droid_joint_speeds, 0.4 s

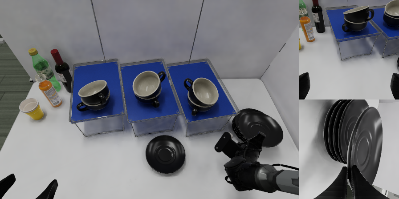R joints 31 91 -22 -91 56 59, 289 -344 113, 63 -56 -53, 39 -36 85, 4. L joints -3 0 -29 -5 58 2, 115 281 272, 89 -13 -44, -13 -99 4, 101. Camera 1 8 732, 61 0 -79, 0 -100 0

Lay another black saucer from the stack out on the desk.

[0.77, -0.29, 0.23, 0.51, 0.24, 0.06, 1.00, 0.00, 0.00, 0.00, 0.00, 0.00, 0.00, 0.00]
